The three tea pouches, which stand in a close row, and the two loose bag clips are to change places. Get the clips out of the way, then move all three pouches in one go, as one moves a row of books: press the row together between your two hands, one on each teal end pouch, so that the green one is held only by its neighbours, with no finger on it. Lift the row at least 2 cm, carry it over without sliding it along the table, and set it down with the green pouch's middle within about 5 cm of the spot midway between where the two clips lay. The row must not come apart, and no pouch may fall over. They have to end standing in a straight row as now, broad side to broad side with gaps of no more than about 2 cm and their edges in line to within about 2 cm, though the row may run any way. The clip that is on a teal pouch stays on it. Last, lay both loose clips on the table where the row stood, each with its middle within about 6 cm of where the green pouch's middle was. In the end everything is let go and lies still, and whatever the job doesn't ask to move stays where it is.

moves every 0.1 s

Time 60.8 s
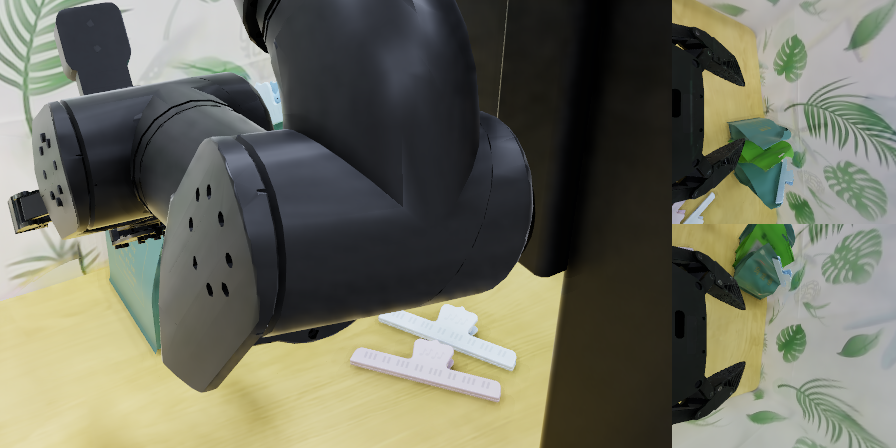C534 R543629516449559562578501563094e623554411 L446630455468559574592500540095e505556338

R499509489499497498460
R497517478498495496460
R495530462496492493460e524490516
R494537452495489492468e527491521
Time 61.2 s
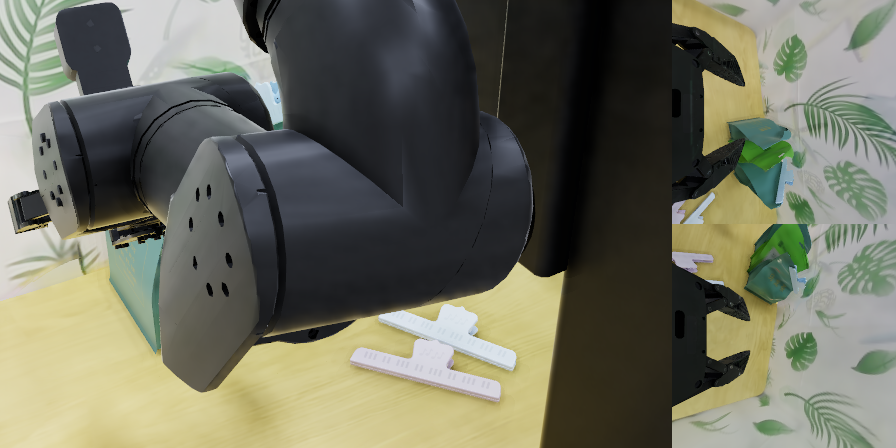C534 R542637506449564557572497569056e627553414 L446630455468559574592500540095e505556338

R493542445494486491485
R493541446494488490494
R493541446490490490500
R491539448487492491500e498514512
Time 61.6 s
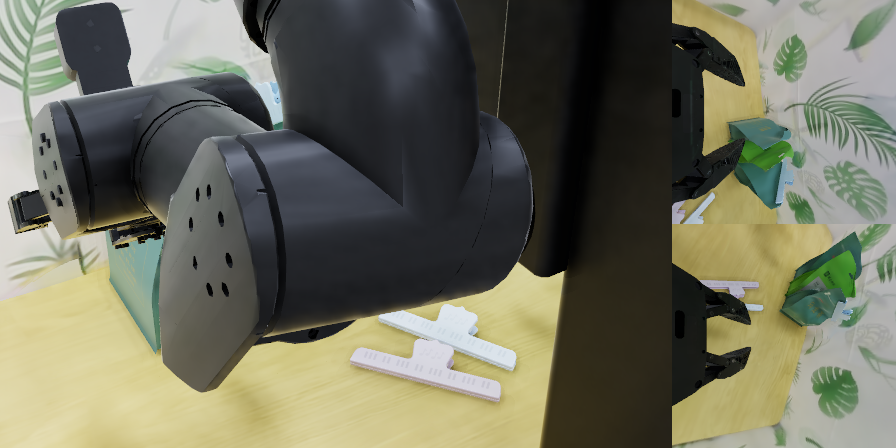C534 R541652486451576543561495579046e630552418 L446630455468559574592500540095e505556338

R491537451486493491500e494519513
R490537452487493490500
R490529463490495493500
R490521473492496495500
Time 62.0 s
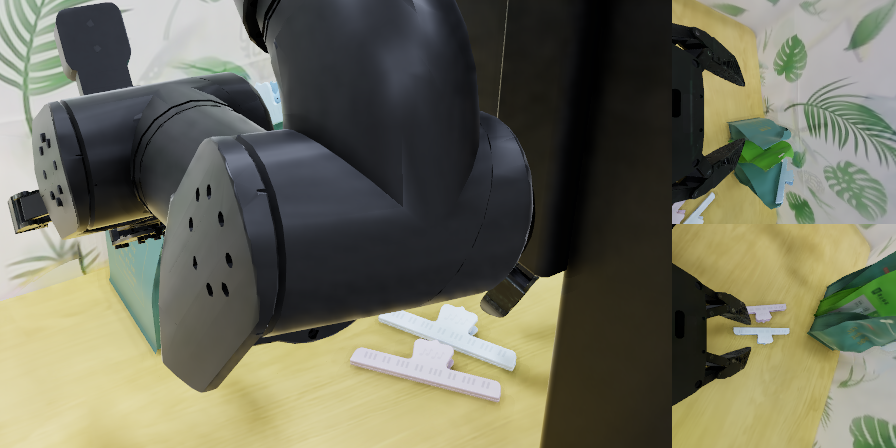C534 R539668465461589522553503585046e626560421 L446630455468559574592500540095e505556338

R495511487496498497500
R495502498
Re502501504
Re503501504
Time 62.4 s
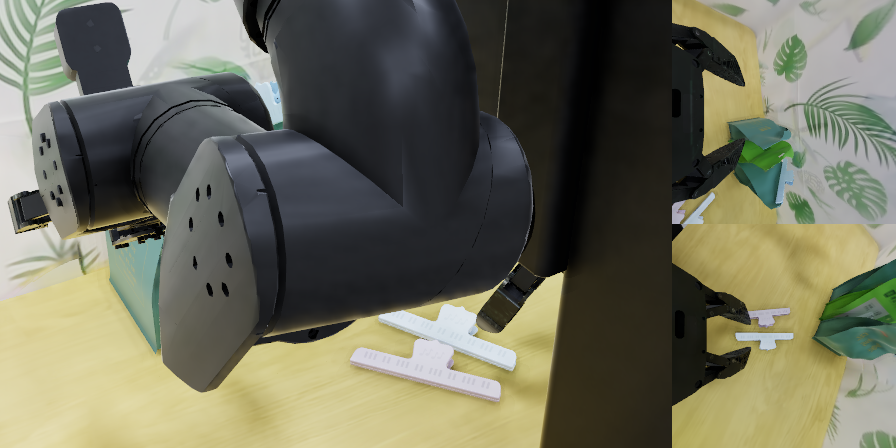C534 R538670463462590520552504585046e625562422 L446630455468559574592500540095e505556338

hold
hold
hold
R499509500
R498517501
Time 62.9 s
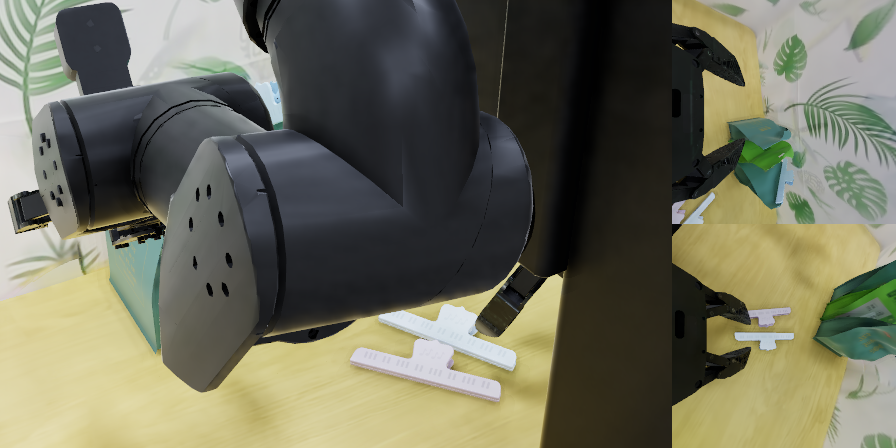C534 R538672463462590520552503585046e624563423 L446630455468559574592500540095e505556338

R498520501
R497519501
R499515500e499507511
R499512500e501506511
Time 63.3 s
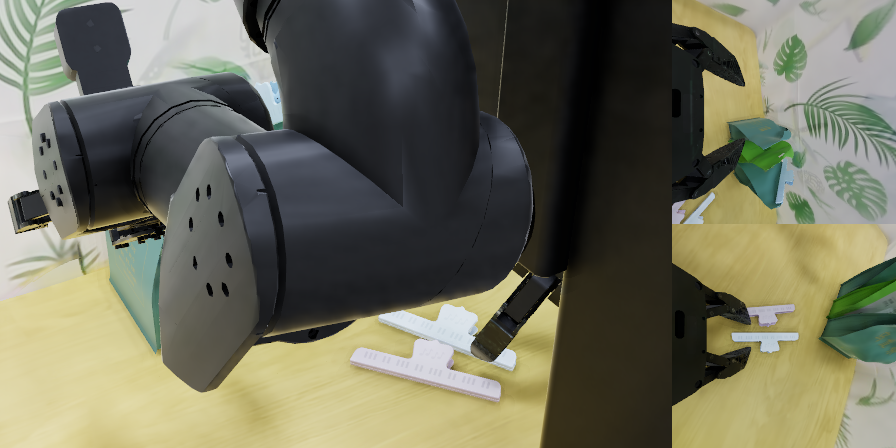C534 R538679463462590519552504585046e622566425 L446630455468559574592500540095e505556338

R500506502500499500460
R500502501500500500460
R500500501500500500463
R500500500500500500482
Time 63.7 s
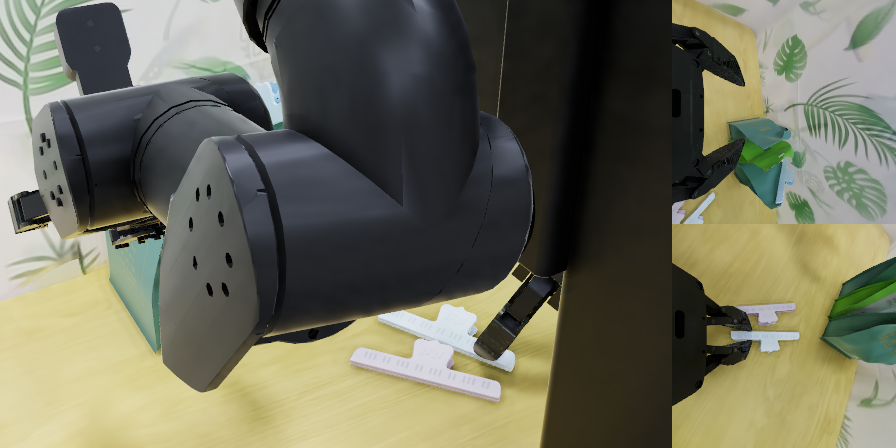C534 R537680463461590519552504585019e623567427 L446630455468559574592500540095e505556338

R500500500500500500482
R501500500500500500482
R501490500
R500479500
R500473500
R501474500
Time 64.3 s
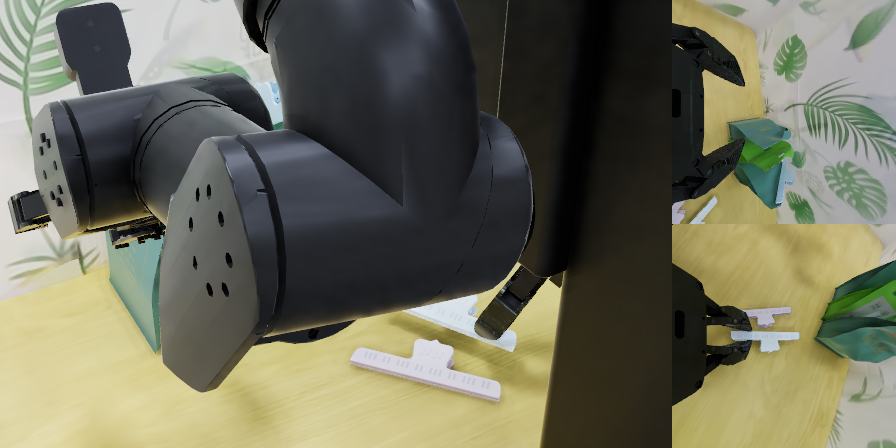C534 R537672463461590519552504586019e625565426 L446630455468559574592500540095e505556338

R501485500
R501495500
R502499500
R502499501
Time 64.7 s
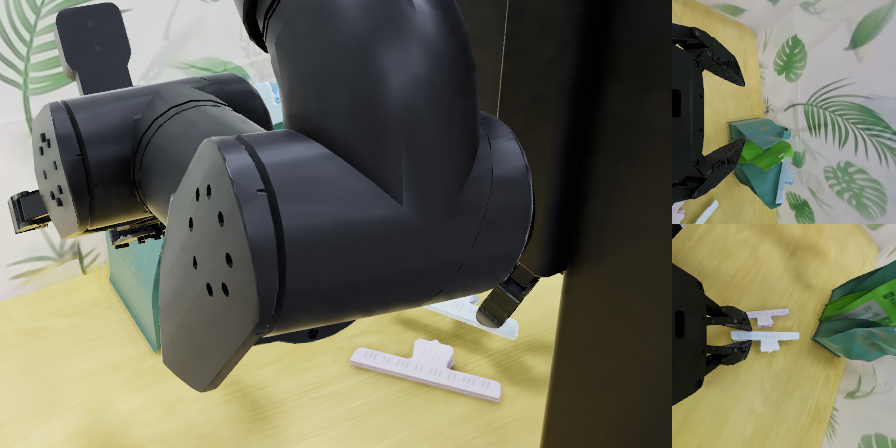C534 R537670463461590519552504585019e626563426 L446630455468559574592500540095e505556338

hold
hold
hold
R499500512
R497500525500500499490
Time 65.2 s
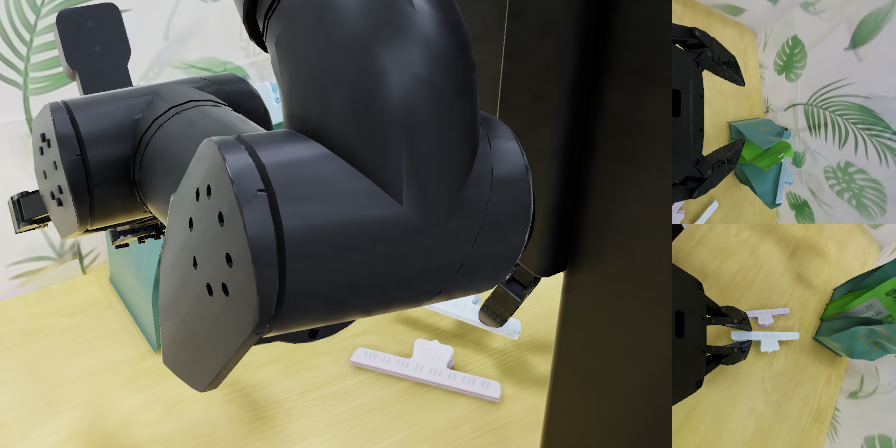C534 R538670465462591518552504585019e625565427 L446630455468559574592500540095e505556338

R493499548502499498490
R490498561503499498490
R488496571504500498490
R489497571503501497490
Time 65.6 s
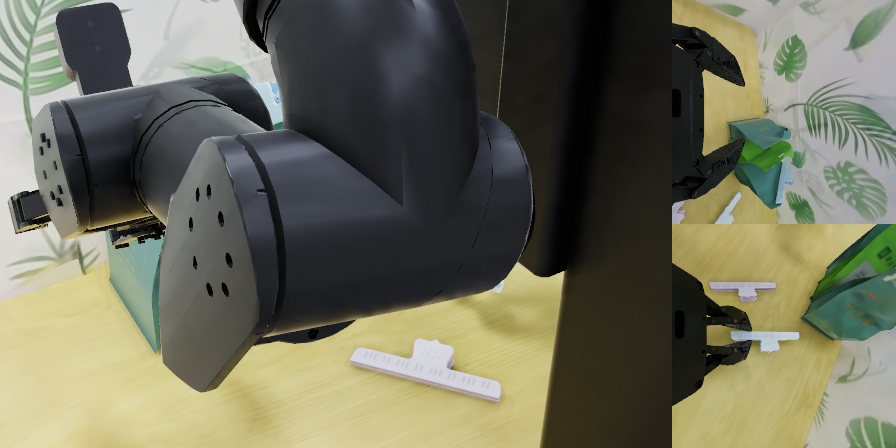C534 R536671486467592519551501586019e619574438 L446630455468559574592500540095e505556338

R488497571502508500490
R487496571502515504490
R490503566501519505490
R491509563500520505490
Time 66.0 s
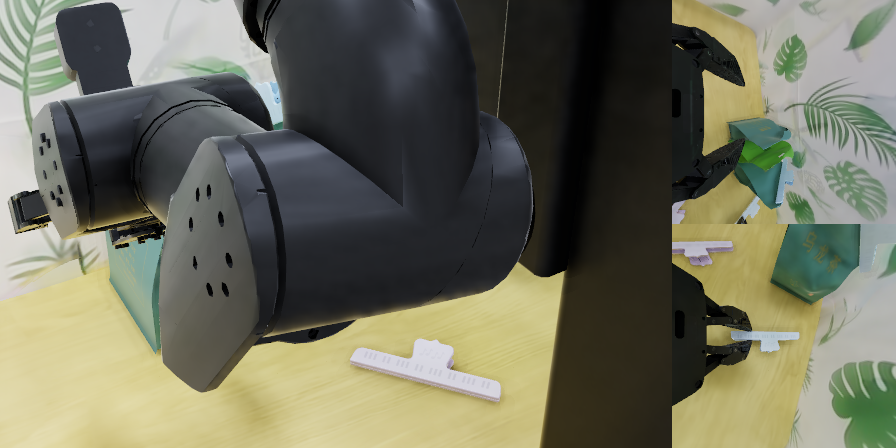C534 R532671509468591525565502576019e608582445 L446630455468559574592500540095e505556338

R492516544500513504490e477511521
R493521527501506502490e491506522
R500521512
R498515504
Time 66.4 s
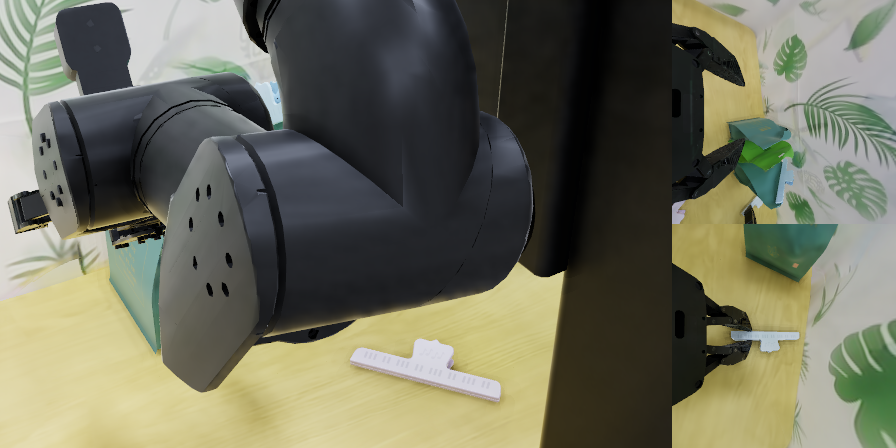C534 R530679522469590530574504567019e601585451 L446630455468559574592500540095e505556338

R498507501500500500527
R498502500500500500527
R498500500500500500524e503499504
R498500500500500500511e503499504
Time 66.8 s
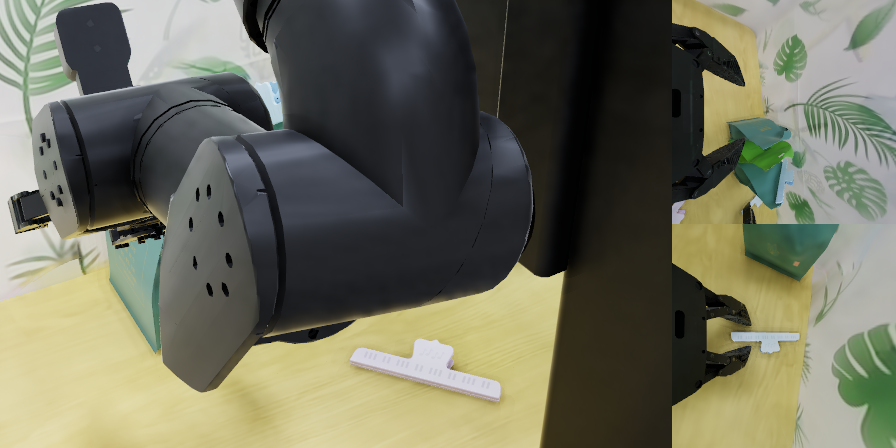C534 R530680522469590529574504567042e601585452 L446630455468559574592500540095e505556338

hold
hold
hold
hold
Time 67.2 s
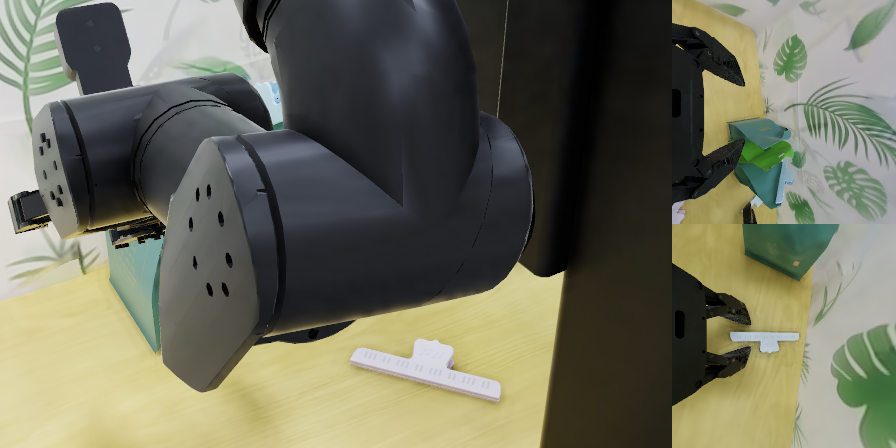C534 R530680522469590530574504567045e601585452 L446630455468559574592500540095e505556338

hold
hold
hold
hold
R500487498501500501500
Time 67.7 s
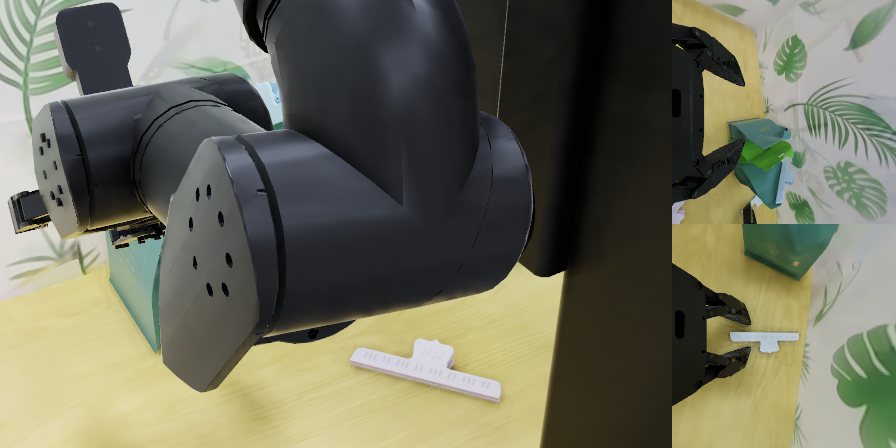C534 R530680522469590530574504567045e602585452 L446630455468559574592500540095e505556338

R500474497501499502500
R501471476505498507500
R502473457509497511500
R507492430507495511500e550463453
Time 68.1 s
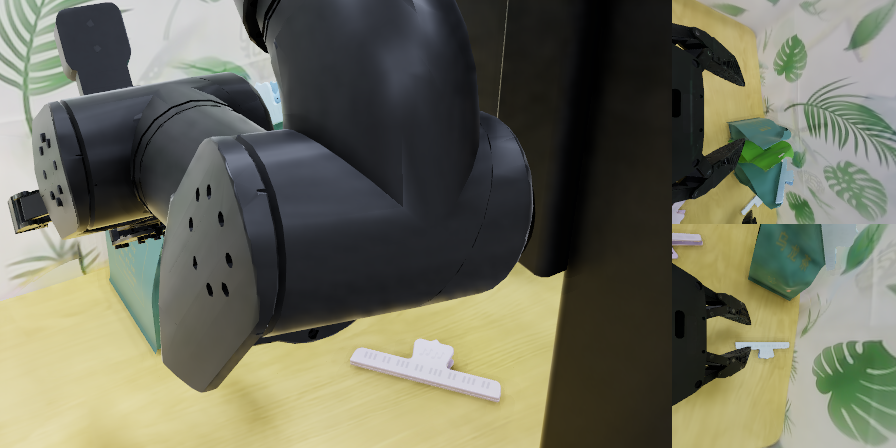C534 R527667513455581539571506570045e613578441 L446630455468559574592500540095e505556338

R506502425507494511500e543461460
R509510421504491505500
R508511421501490500500
R504506427498487493500
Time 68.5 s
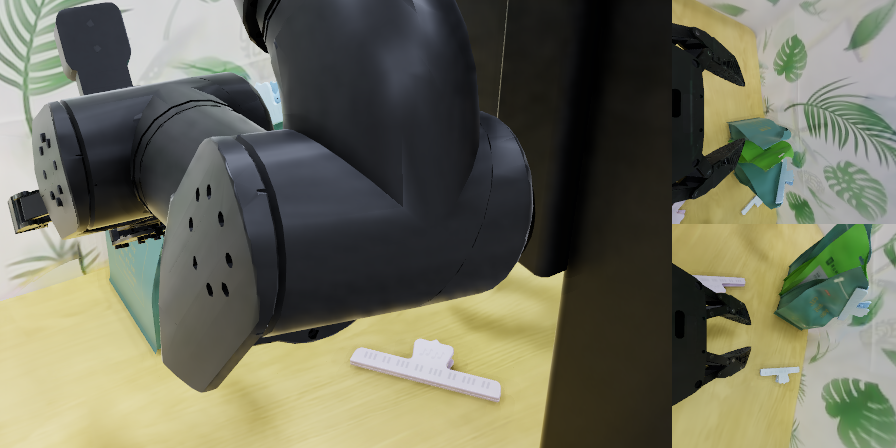C534 R529668489445574540563506577045e624567430 L446630455468559574592500540095e505556338

R503506428495484487500
R497499435496483488500
R497499436496484489500
R498499448497487491500
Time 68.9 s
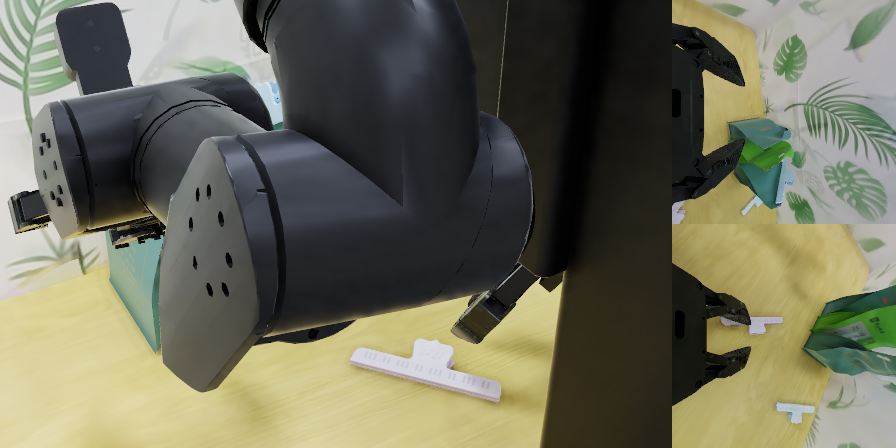C534 R531670461454585523544500590045e627564430 L446630455468559574592500540095e505556338

R496498461497490493500
R497498482499495497500
R496497497
R499499502
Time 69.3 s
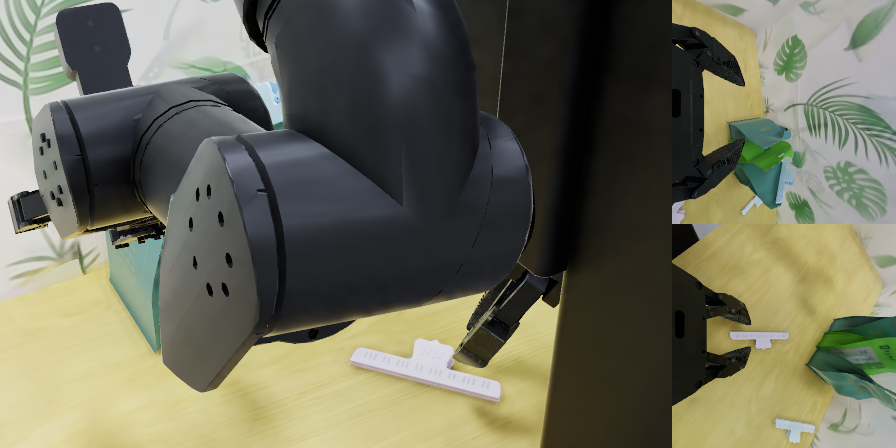C534 R530670451457588517536499593045e627565430 L446630455468559574592500540095e505556338

hold
hold
R500508501
R499517501
R500522500
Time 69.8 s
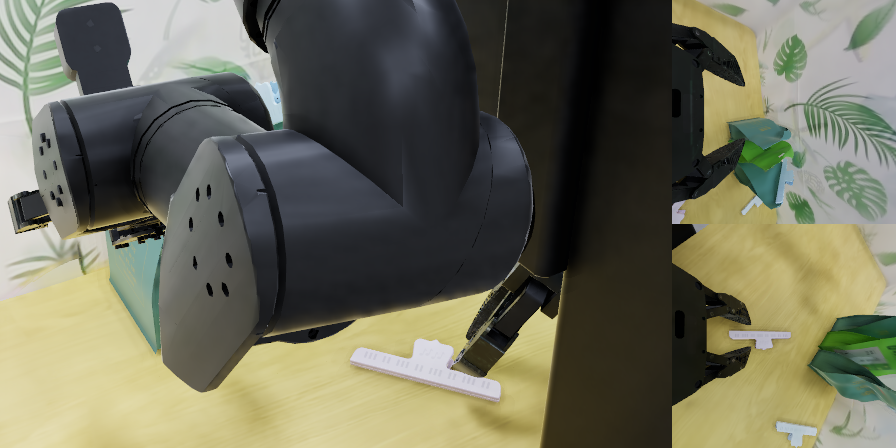C534 R530674452457588518536499593045e625566430 L446630455468559574592500540095e505556338

R499520500
R499516499
R499512500
R499507499500500500460
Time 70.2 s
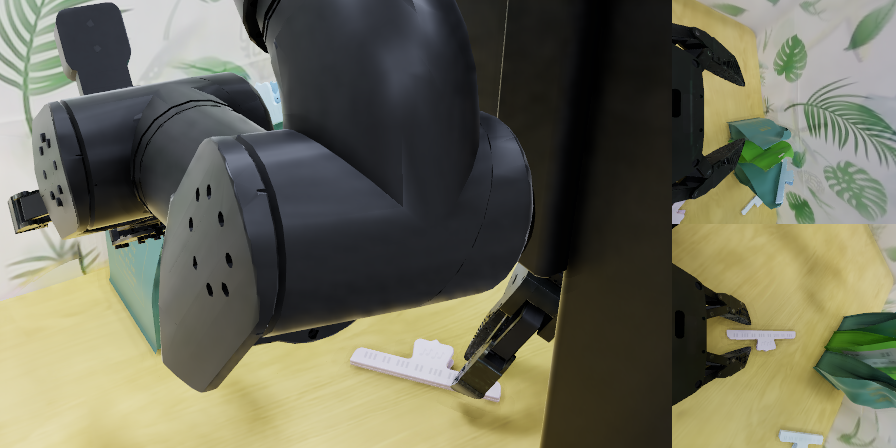C534 R531680452457589518536499593041e623568431 L446630455468559574592500540095e505556338

R499502499500500500460
R498500499500500500464
R499500500500500500483
R499500500500500500483
R500500500500500500483
R500490500
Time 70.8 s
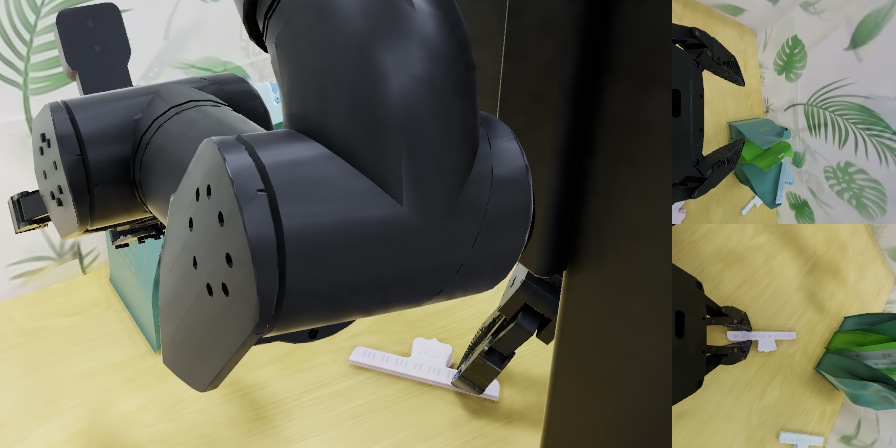C534 R530680452457588518536499593018e623569431 L446630455468559574592500540095e505556338

R500479500
R500473500
R501474499
R501485500
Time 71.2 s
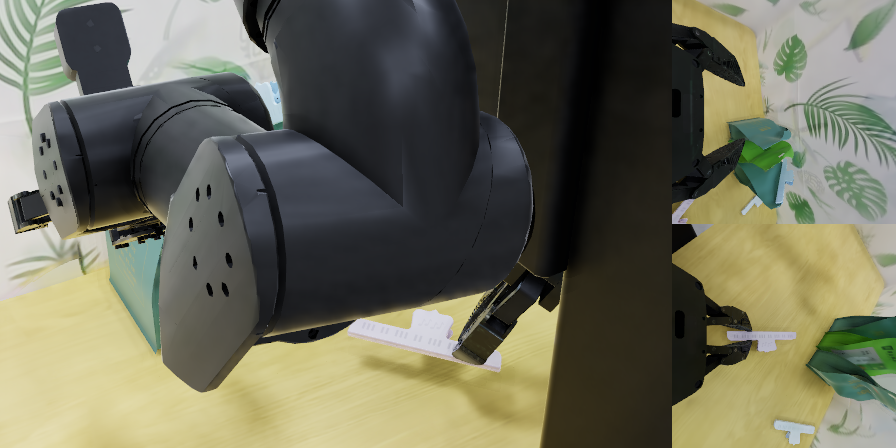C534 R530671452457589518536499593018e626566430 L446630455468559574592500540095e505556338

R501495500
R502500500
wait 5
R499500510500505501490 L500501500503497495500
R498499519500509502490 L501503500506494491500
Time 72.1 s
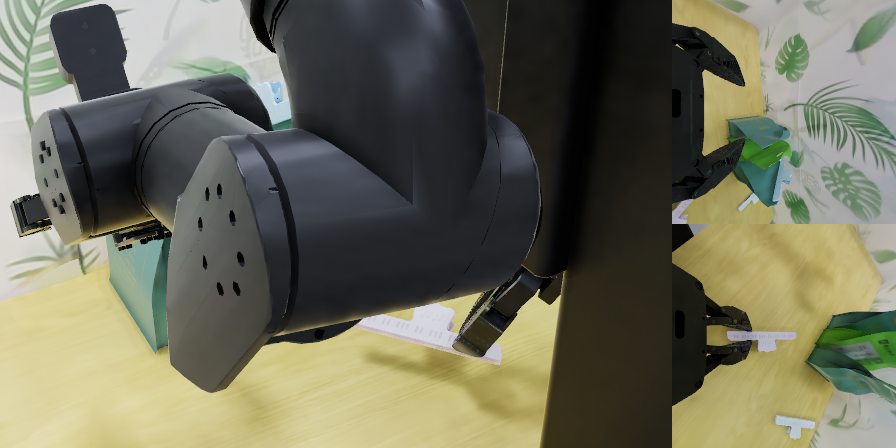C534 R530670454457588520540499592018e625565428 L446631455469558575590494543095e506556339

R496499533501516504490 L499505499508491486500e498501500
R496500543502522504490 L499506500511489481500e495501499
R497502547502524504490 L497507499511488481465
R495501547501524505490 L498508498511487481465
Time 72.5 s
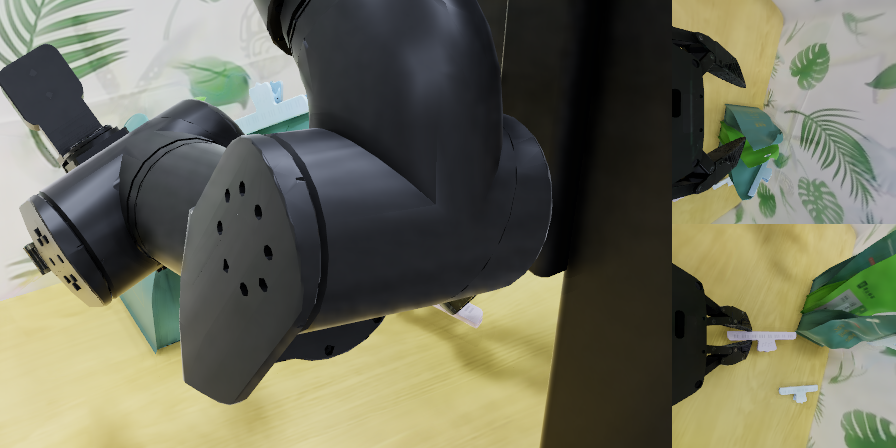C534 R528670472460585534565500576018e619568423 L447633455472554579576462553084e508557340

R495501552500519502490e478519507 L498507499512487481470e500503502
R493500559499513499490e479527524 L498507499512487480484e492503499
R490503565499506497490 L501510499511489480500
R489506564498503496490 L500508500512488480500
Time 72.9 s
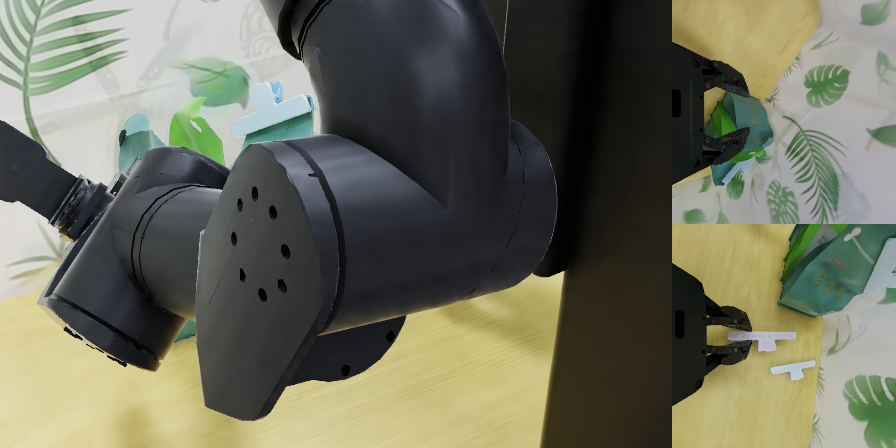C534 R527672489468587537576500565018e610575428 L447635455472547583554436555061e509558341

R490513547499502498490 L498507499512487480500e497504502
R491519531501501500490e492514534 L499507499512488481500e491503499
R496520510e502507527 L502508499509492485500
R500514506 L502506501507493488500
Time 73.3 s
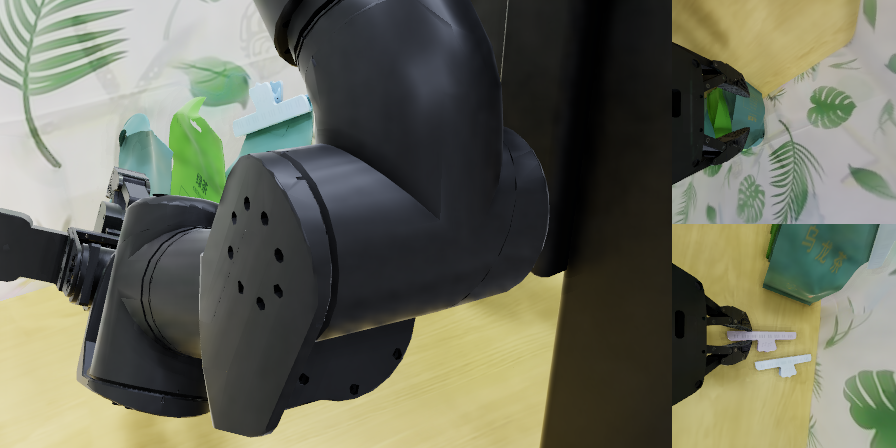C534 R525679502471588537577499564018e605582440 L447638455469540586523415548061e508560342

R498507501500499500528 L500503501503496494500e493501498
R498503499499500500528 Le491499495
R497500501500500500524 L502501500
R498500500500500500510 L502501499
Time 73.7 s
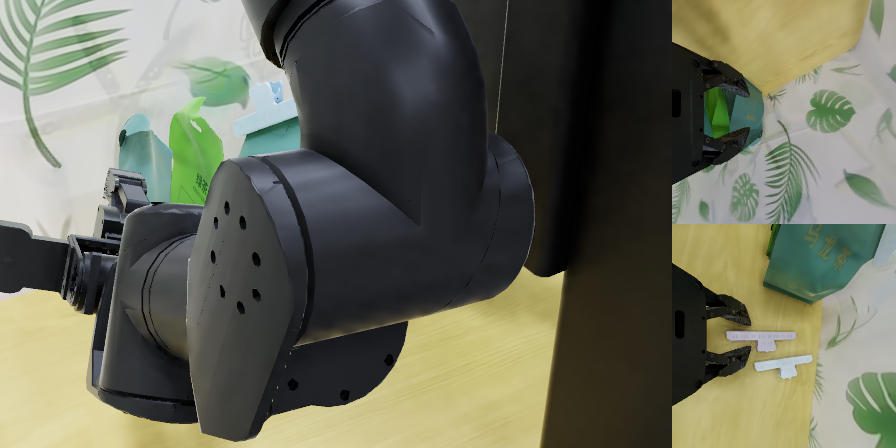C534 R525680502471589536577499564042e605582441 L447638455468539586519414546061e506560342

hold
R498500499
hold
hold
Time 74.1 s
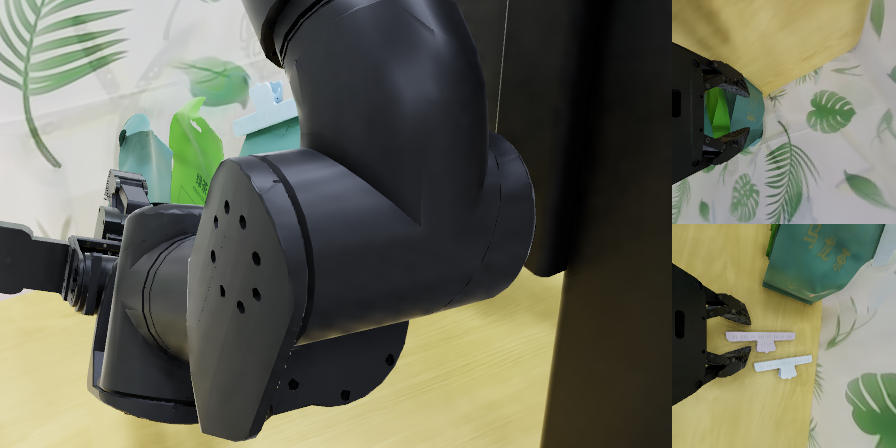C534 R524680502471589536577499564044e605582441 L447638455468539586519414547061e506560342

hold
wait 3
R500491500 L498505505496499495500
R500483500 L496511510492497491500
R498475505503505504500 L491512519489496487500
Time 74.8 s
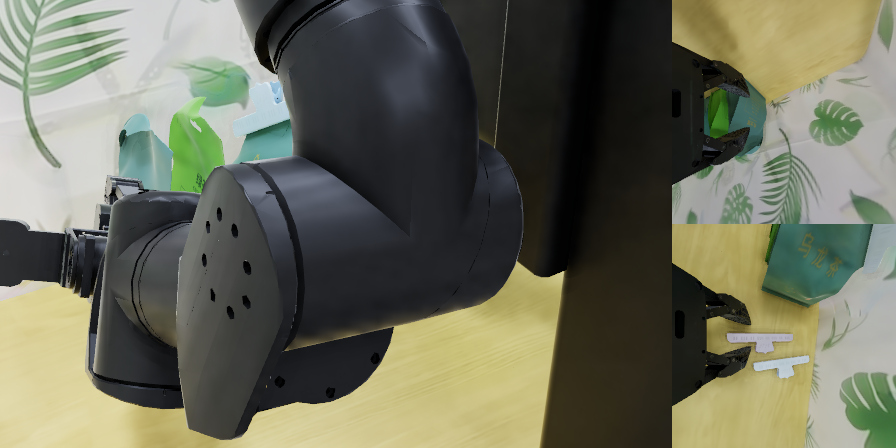C534 R523675503471588537578499563044e605582440 L447643457471552580507417556061e504563343

R497473507505511508500e513492488 L489517523486495483500e464523509
R494478507506514510460e509493487 L486515527485495483500e455528515
R492485510507514509460 L490517528485496482500
R482494515501508512465 L489517529485495482500
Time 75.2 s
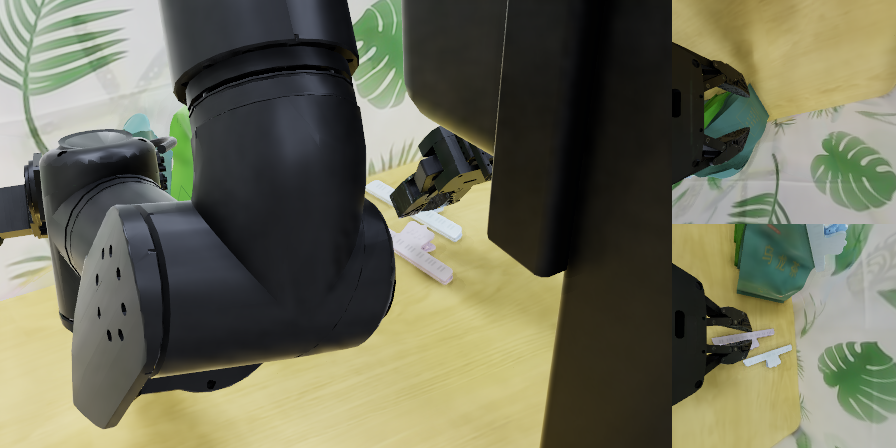C534 R519667507466580549587508549009e607580436 L443653464484577562479436574061e490574352

R475500520496501515484e502506522 L486517529485495482500e461532543
R478501533497497515500e506507538 L486516531486494482500e455528547
R480504533497493514500 L485518529485495483500
R489508524497495510500 L489513526488496486500
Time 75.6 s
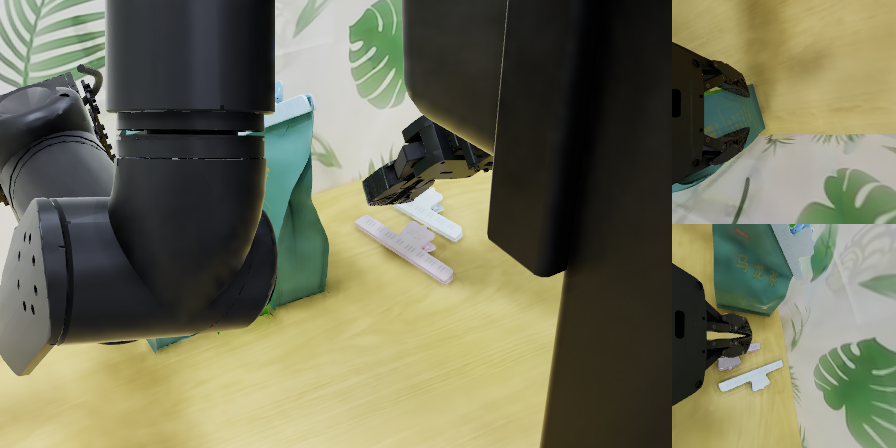C534 R508669515446574541580530551000e607582446 L440662472503591542459463583061e476584369

R496511518498497507500 L488508522491496490500
R499508508499498504500e502500514 L494504514496498495500e481503519
R502502506e504499509 L496499508e487499504
hold
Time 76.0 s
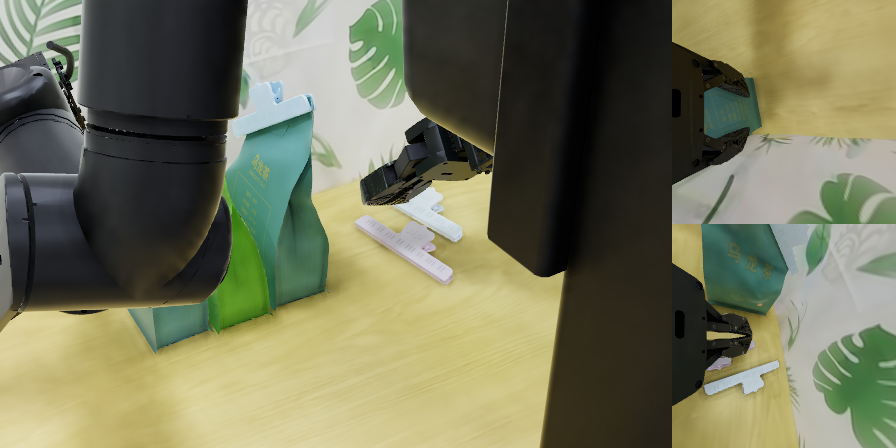C534 R507671518442572538577535553000e607583451 L438663476509593537454471584061e470586377

hold
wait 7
R489505499 L503508502500500499500
R477510498 L505516503501500498500
R466513496501500501500 L509524504501501497500
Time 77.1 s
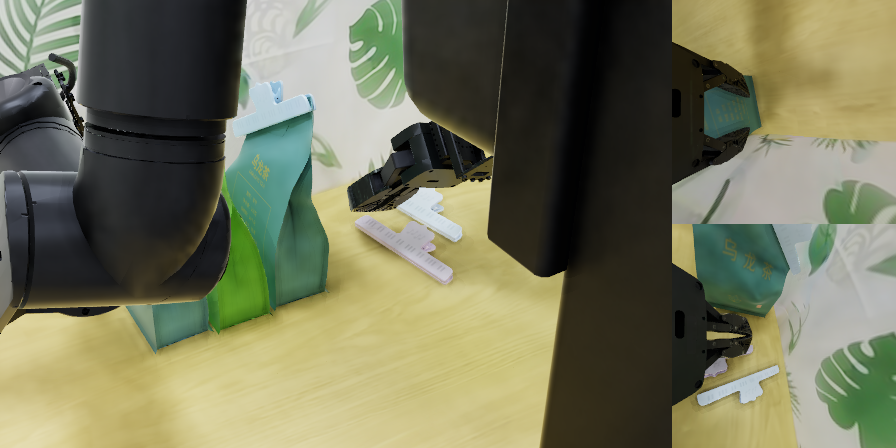C534 R502674518442572539578534553000e603584452 L438667478510592538454470584061e469587378

R463514497 L510527504501501497500e491500506
R465513493e476507513 L513521506e491499505
R467510493501500501500e480505515 L514516504500501498500
R479506494 L513508505
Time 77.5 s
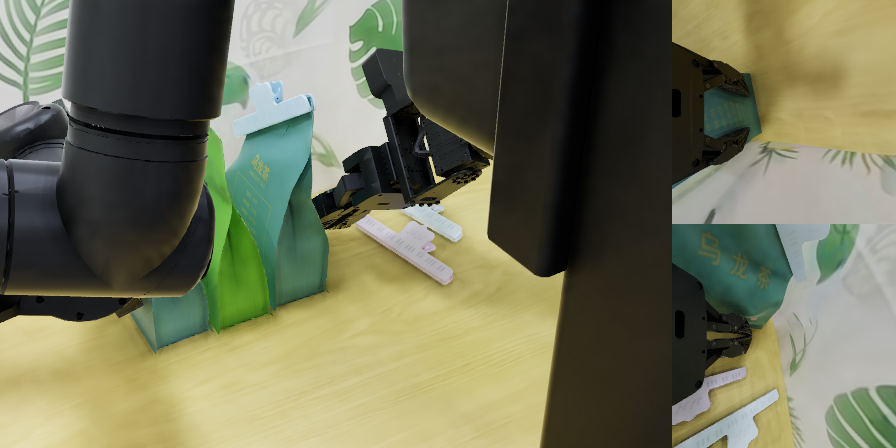C534 R490678516441570540578534553000e594587455 L443674480513591540454470583061e467587380

R488502494 L508503503
R493500496 L507500504
R492500495e500500510 L509500504500501499500e494499500
R492500495e501500513 L510500504e492498500
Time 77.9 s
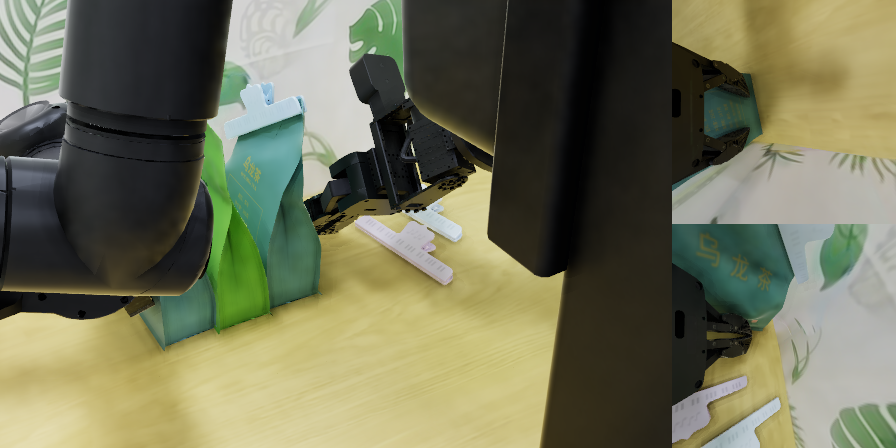C534 R487679514442570540578534553000e592587457 L445675481514591539453471584061e467587380

R492500496 L508500503500502499500
R490498495 L511500505
R488496493 L513500506
R486494491e497500507 L516500507
